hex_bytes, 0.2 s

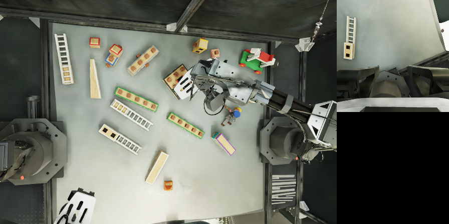R 216 645 85, 0 100 0, 77 0 64, 15. L -107 514 -247, 1 100 -5, -41 -4 -91, 50. Camera 711, 24 97 -4, 97 -24 0

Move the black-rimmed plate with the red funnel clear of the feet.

7F580080B800800800FFF800800800800800800148
